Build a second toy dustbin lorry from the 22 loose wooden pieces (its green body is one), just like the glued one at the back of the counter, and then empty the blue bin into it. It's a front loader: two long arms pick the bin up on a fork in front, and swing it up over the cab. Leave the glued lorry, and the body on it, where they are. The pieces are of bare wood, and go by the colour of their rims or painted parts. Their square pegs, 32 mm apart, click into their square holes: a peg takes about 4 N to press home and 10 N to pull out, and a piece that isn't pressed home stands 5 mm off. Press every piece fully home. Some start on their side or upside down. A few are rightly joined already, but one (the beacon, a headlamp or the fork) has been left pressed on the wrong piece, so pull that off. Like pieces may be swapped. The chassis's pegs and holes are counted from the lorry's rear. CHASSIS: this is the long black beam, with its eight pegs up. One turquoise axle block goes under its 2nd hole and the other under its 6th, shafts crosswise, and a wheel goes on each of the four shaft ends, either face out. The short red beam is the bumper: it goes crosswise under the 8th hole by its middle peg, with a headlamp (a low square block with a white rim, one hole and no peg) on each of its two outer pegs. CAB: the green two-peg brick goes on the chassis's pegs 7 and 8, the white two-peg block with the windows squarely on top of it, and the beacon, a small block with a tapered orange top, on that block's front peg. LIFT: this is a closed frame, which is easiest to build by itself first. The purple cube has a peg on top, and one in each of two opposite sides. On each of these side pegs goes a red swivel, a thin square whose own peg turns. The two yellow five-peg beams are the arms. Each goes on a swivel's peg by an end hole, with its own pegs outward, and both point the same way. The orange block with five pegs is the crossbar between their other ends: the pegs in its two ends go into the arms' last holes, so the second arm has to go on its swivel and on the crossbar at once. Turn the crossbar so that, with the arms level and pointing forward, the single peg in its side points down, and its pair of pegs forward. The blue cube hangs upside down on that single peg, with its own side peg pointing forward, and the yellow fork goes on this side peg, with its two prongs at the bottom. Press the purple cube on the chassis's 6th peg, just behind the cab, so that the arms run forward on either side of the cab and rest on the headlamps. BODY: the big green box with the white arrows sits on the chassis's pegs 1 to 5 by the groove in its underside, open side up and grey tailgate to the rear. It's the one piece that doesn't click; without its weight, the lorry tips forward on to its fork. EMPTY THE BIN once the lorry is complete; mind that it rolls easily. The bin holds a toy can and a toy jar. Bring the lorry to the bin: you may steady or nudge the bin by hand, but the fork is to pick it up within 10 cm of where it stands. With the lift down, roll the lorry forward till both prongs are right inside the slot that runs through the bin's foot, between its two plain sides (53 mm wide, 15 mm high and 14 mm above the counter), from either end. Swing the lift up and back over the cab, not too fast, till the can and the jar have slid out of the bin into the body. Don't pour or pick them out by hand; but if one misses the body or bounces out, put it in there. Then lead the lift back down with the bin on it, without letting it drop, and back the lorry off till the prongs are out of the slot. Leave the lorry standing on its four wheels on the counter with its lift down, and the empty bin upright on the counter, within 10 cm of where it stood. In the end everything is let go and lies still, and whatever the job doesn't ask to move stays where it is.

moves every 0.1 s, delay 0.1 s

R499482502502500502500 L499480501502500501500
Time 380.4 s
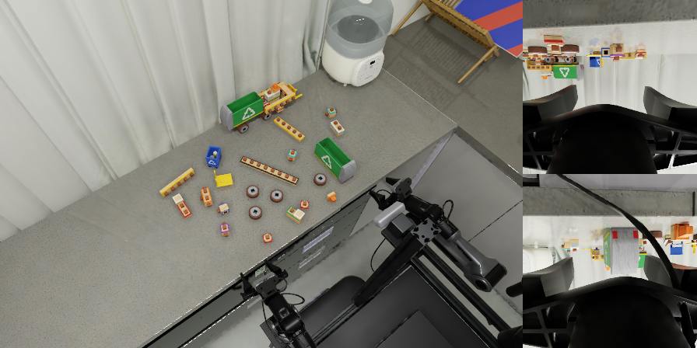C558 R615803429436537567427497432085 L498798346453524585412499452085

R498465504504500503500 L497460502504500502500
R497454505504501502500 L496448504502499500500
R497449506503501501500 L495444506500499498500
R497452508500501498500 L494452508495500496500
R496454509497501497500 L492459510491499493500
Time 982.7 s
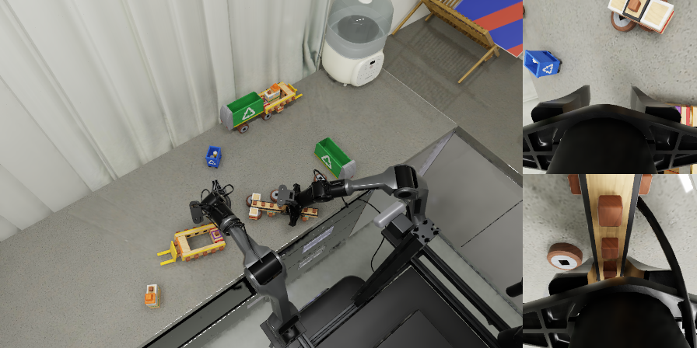C558 R524809406450586507487500401031 L470790402499587550528548417051

R499501503
R499501503
R499501503
R499501502
R499501502
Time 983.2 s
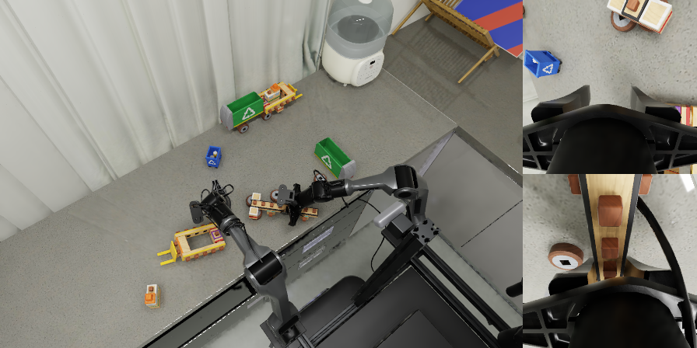C558 R524809407450586508486500401031 L470790402499587550528548417051

R499501502
hold
hold
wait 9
L515503504500504500460
L529507509500508500460
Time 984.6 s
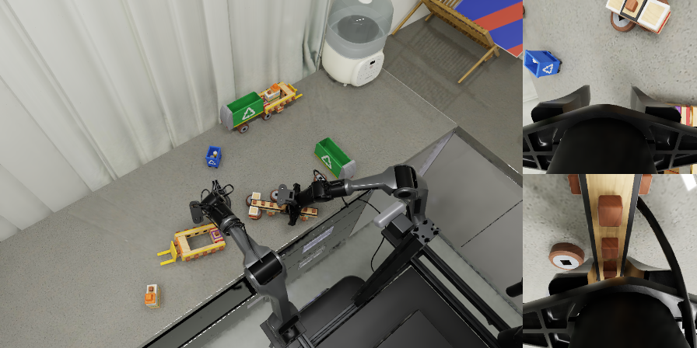C558 R524809407449586508485500401031 L471790403500587550528548417036

L536509511500510500464
L537509513501510500483
L536507513502509500500
L533506512502508500500
L528505511502506500500
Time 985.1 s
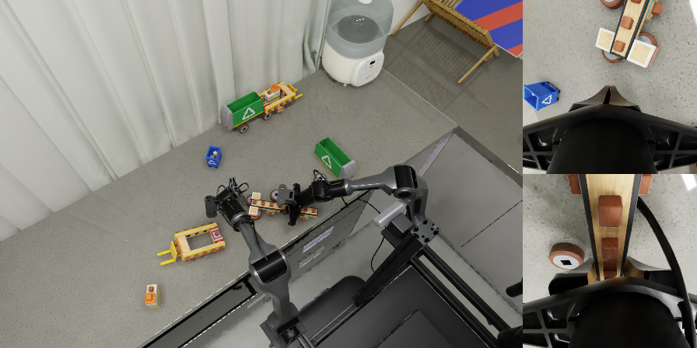C558 R524809407449586508485500401031 L486795407507588548516546413000

L523504509502505500500
L518503507502505500500
L515502506502504500500
L512502505502503500500
L511502505501503500500
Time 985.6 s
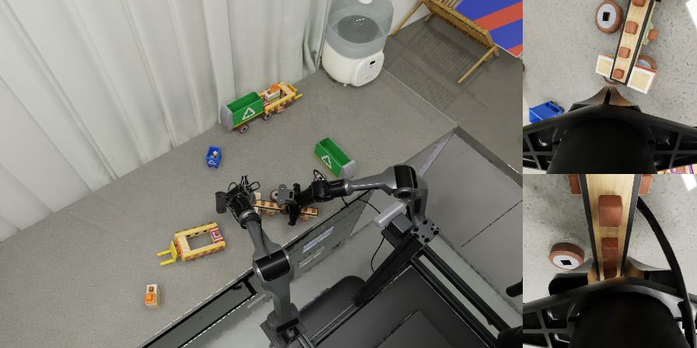C558 R524809407449586508485500401031 L494796410510587548509547412000

L510501504501503499500
L509502504
L509502504501503499500
L508502504
L505503503
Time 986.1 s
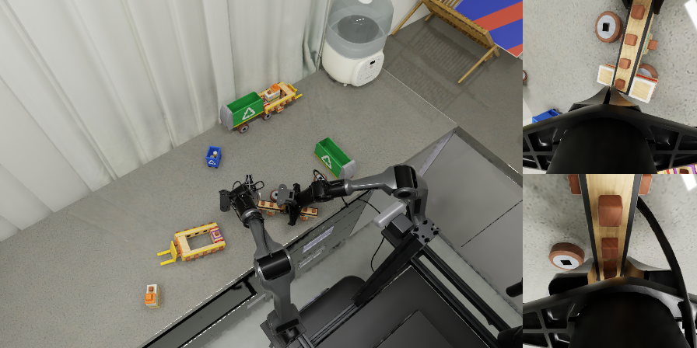C558 R524809407449586508485500401031 L497796411512587548506547412000

L503503503
L502503502
L501503502
L501503502
L501503502
L501502502
L501502501
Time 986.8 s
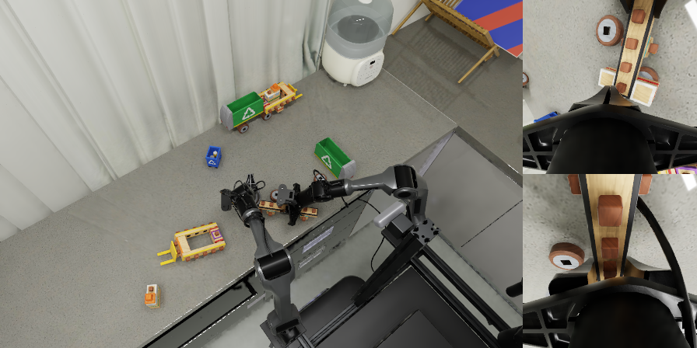C558 R524809407449586508485500401031 L498797411512587548506548412000

hold
hold
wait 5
L500505500
L499511500
L499513500
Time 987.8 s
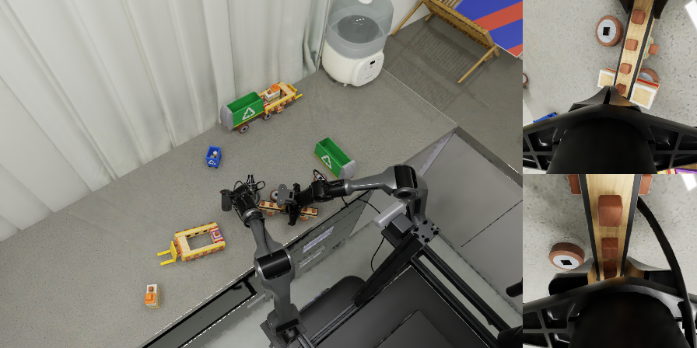C558 R524809407449586508485500401031 L498798411513587548506548412000

L499511501
L499511499499500501500
L500513496498501501500
L500514493496501500500
L500515491494502500500
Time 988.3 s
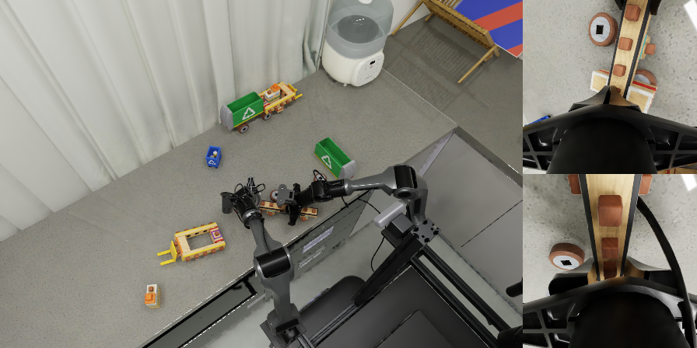C558 R524810407450586508485500401031 L498802411512587548505547412000

L501518489493502499500
L501521487491502499500
L501521486491502499500
R500498499 L501521486491502499500
R499497499 L501519486491502499500
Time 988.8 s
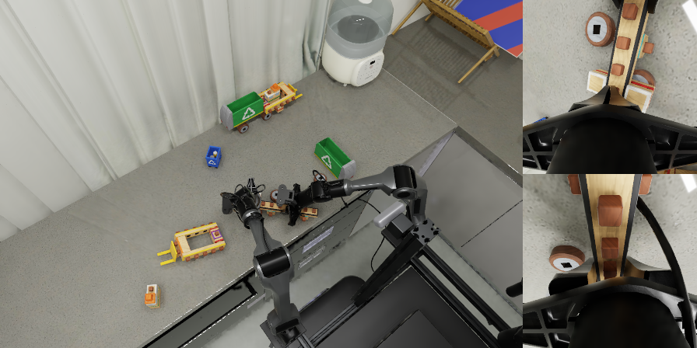C558 R524810407450586508485500401031 L498804411513588547505546412000

R499497499 L501518487492502499500
R499497499 L501510492495501500500
R499497499 L500502497499500500500
R499497499 L500499500501499500500
R499497499 L499495502502499500500
R499498499 L499496502
R499498499 L499497501
R499498500 L499497501
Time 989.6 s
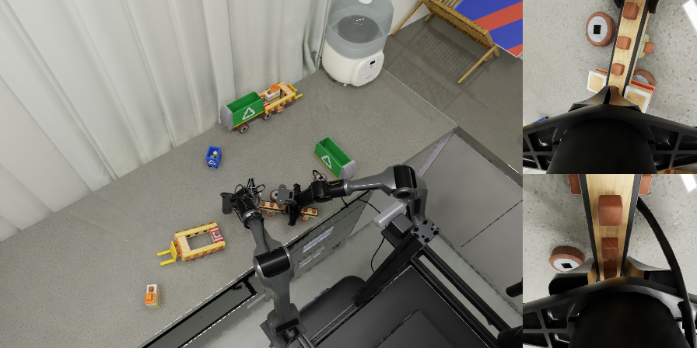C558 R524810407450586508484500401031 L498803411513587547505547412000

R499498500 L499497501
R499498500 L499497500
R499498500 L499497500
R499498500 L499497500
R499498499 L499497500
R499498500 L499498500
L499498500
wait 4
L500495499
L500491498
L499491488
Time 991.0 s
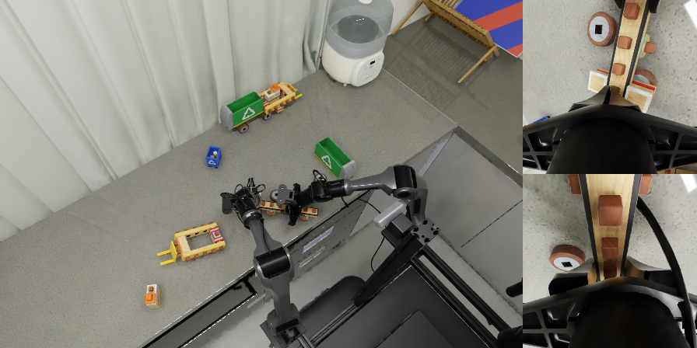C558 R524810407450586508485500401031 L498802411512587548505548412000

L498493478
L498503476
L500513478
L500516487
L501514494
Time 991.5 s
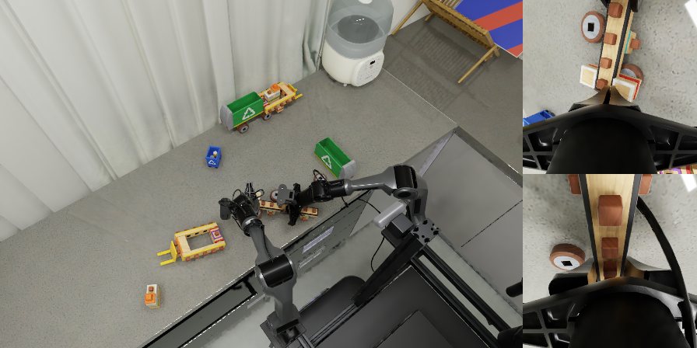C558 R524809407450586508485500401031 L497802404512587548506548413000

L501514496498501500500
L501517495497501500500
L502518493495501499500
L502519491494502499500
L503521489492502499500
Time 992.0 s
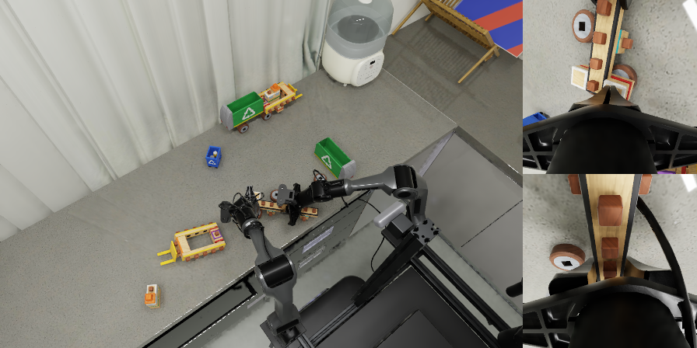C558 R524810407450586508485500401031 L497804403512587548505548412000

L503524487491502499500
L503524487491502498500
L503523487491502498500
L503522488491502499500
L503522488492502499500
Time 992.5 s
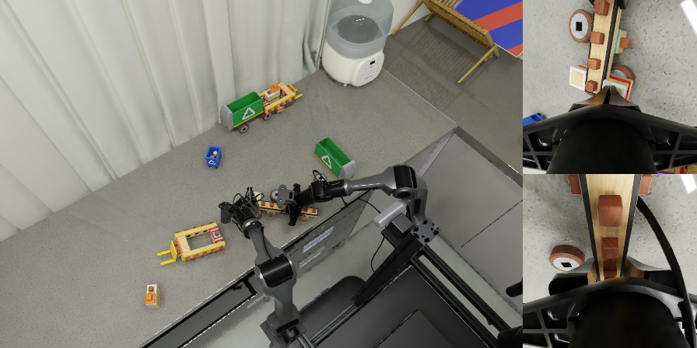C558 R524810407450586508486501401031 L497805403512587547505547412000

L502515493495501499500
L502508498498500499500
L501502500500500499500
L500496503501499499500
L500497502
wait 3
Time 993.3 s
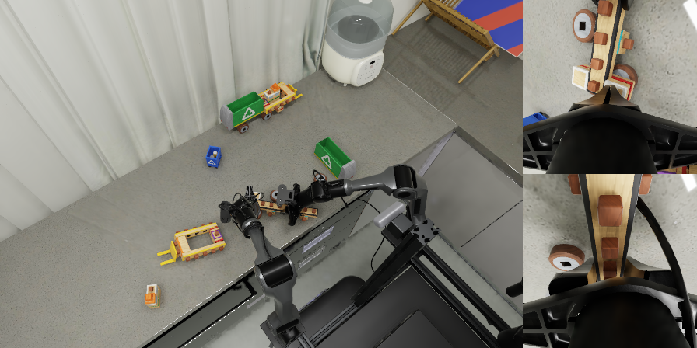C558 R524810407450586508485500401031 L497804404512587549506548413000

hold
hold
hold
L501502499
L501502499
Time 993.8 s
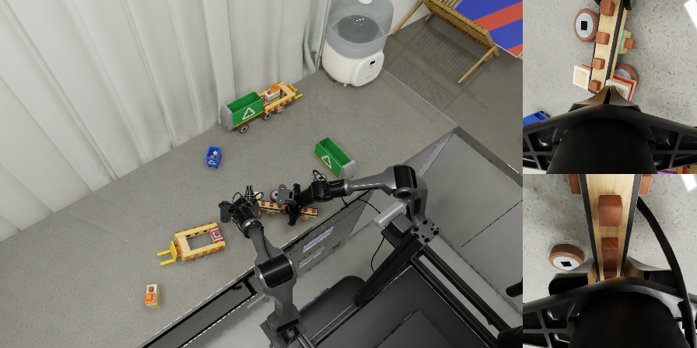C558 R524810407450586508485500401031 L497804404512586549506548413000

L501502499
hold
L501491500
L501480499
L488470498500496500500
L474465496500492501500
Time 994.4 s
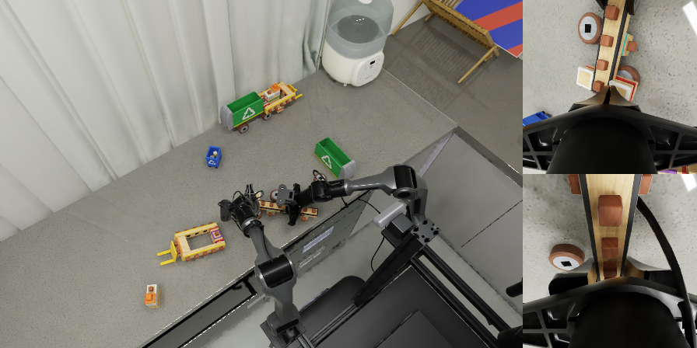C558 R524810407450586508485500401031 L497799404513586548508548413000

L462472494500490502500
L459482493500490502500
L463490494499491502500
L473496496499494501500
L478499497499495501500
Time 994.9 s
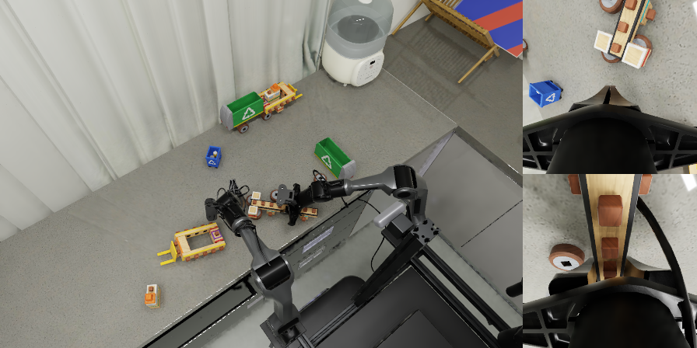C558 R524810407450586508485500401031 L482790403506586550520549415000

L480500497499495501500
L481500498499495501500
L484500498499496502500
L486500498500496502500
L488500498500497502500
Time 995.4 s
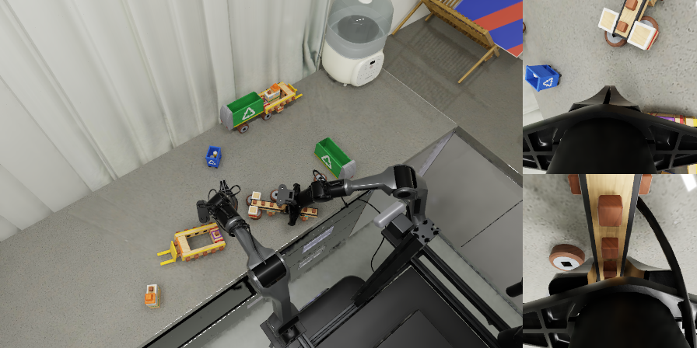C558 R524810407450586508485500401031 L476790402503587550525548416000

L488499499500497501500
L487499499500497502500
L487499499500497502500
L491500499
L494500499
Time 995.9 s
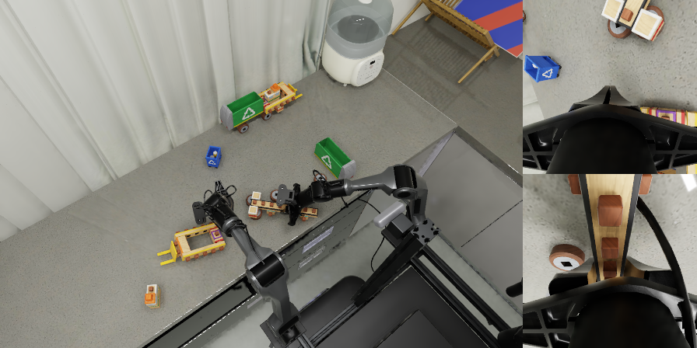C558 R524810407450586508485500401031 L473790402501586550529548417000

L496500499
L497499499
L497499500
L497499500
L497499500
hold
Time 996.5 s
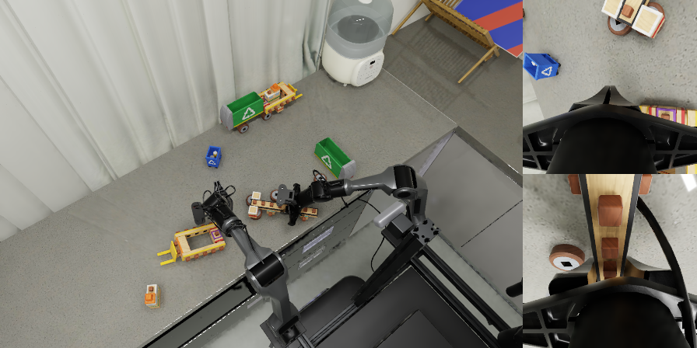C558 R524810407450586508485500401031 L472790401500587550528548417000

hold
hold
R500494500
R500488500
R500483499
R500481499
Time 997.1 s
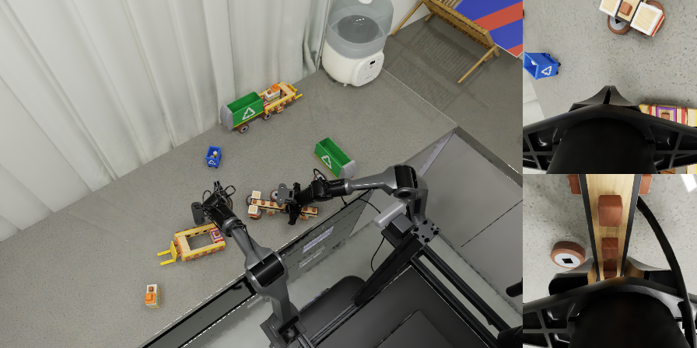C558 R524807407450586508485501401031 L472790401500587550528548417000

R501488499
R501495499
hold
hold
hold
